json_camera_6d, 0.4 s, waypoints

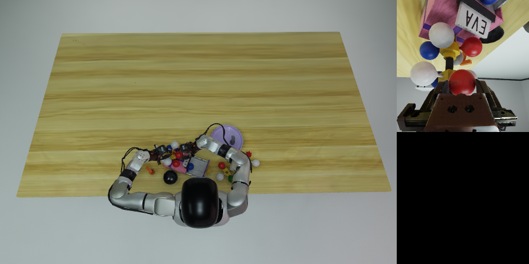R -93 116 1087, -77 41 49, 26 90 -35, 39. L -149 106 1088, 70 -8 71, -41 -86 31, 22. Camera 1230, -2 -36 -93
{"right": {"position": [-0.093, 0.116, 1.087], "rotation": [0.586, 0.144, 0.798, 0.256, 0.901, -0.350], "gripper": 0.039}, "left": {"position": [-0.149, 0.106, 1.088], "rotation": [-0.584, 0.510, 0.632, -0.414, -0.856, 0.309], "gripper": 0.022}}

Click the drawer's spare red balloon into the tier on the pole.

{"right": {"position": [-0.091, 0.118, 1.095], "rotation": [0.599, 0.148, 0.787, 0.256, 0.896, -0.363], "gripper": 0.000}, "left": {"position": [-0.150, 0.106, 1.088], "rotation": [-0.584, 0.510, 0.632, -0.414, -0.856, 0.309], "gripper": 0.000}}
